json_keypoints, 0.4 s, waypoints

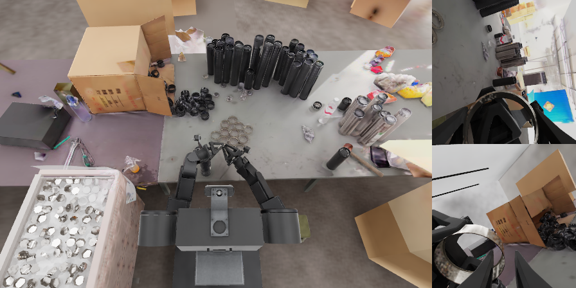R 457 -40 286, 66 67 35, 74 -49 -46, 22. L 443 -14 305, 51 -85 -16, -17 -28 94, 66. Camera -153 15 1311, 52 -1 -85, -1 -100 0
{"right": {"points": [378.5, -120.6, 244.6, 441.8, -30.1, 295.9, 472.6, -50.3, 276.8]}, "left": {"points": [382.0, 87.5, 324.6, 435.7, -26.1, 345.9, 450.5, -1.9, 265.0]}}

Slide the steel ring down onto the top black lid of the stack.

{"right": {"points": [368.2, -131.2, 239.9, 430.1, -39.6, 291.5, 463.1, -61.2, 271.2]}, "left": {"points": [382.0, 87.5, 324.6, 439.2, -20.4, 326.8, 447.0, -7.6, 284.1]}}
